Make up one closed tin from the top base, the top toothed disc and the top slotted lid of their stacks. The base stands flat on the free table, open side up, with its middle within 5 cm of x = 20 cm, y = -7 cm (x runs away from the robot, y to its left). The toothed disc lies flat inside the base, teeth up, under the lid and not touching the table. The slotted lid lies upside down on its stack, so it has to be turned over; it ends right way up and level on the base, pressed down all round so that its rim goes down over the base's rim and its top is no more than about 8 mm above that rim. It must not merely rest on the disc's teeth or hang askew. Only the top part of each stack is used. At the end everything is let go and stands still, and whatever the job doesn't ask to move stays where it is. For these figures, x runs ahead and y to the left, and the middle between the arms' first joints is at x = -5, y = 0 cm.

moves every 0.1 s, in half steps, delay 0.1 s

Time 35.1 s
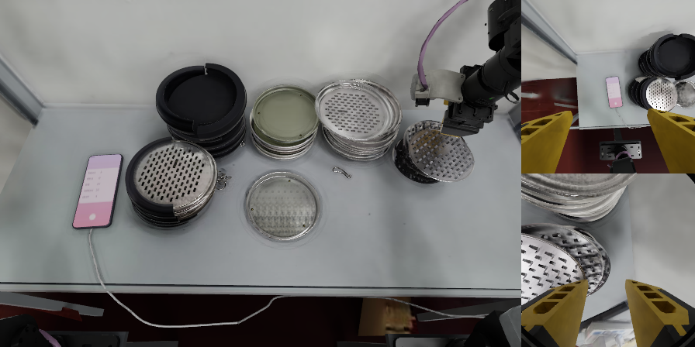C561 R595611345507596528523471593049 L414557311502588547600499496094

R492454479512502497500
R485440467525504495500
R472448437541518487500
R463464426554530482500
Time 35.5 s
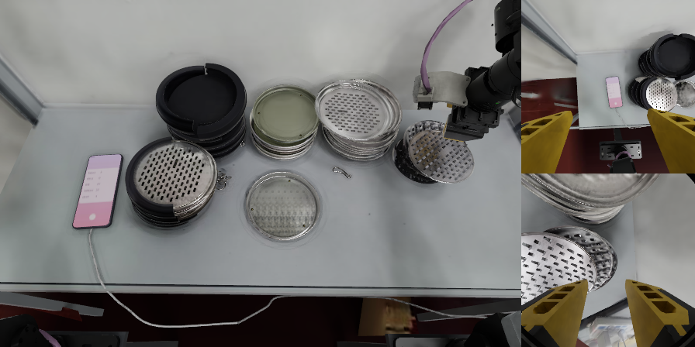C561 R592607338507595532524467591049 L414557311502588547600500496094

R463484422562542475500
R469482432567550472500
R483474452568554469500
R494468462564556471500
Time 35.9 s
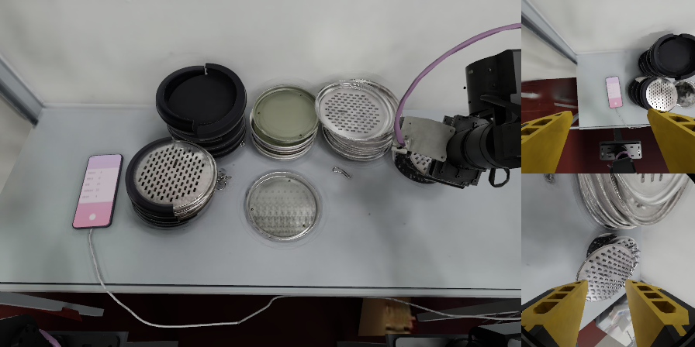C561 R580608318520584550528446579049 L414557311502588547600500496094

R508466479554550477500
R518468487545546482500
R524468502534536487500
R521472508524526490500
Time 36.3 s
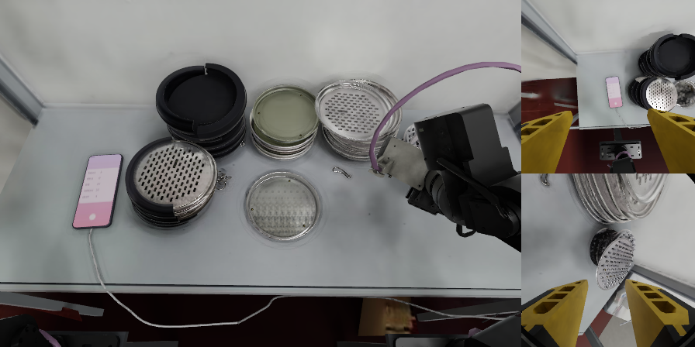C561 R577607311536570561533429562049 L414557311502588547600500496094

R520476514519518493500
R517480513515514494500
R513482513513510495500
R510484513511508496500
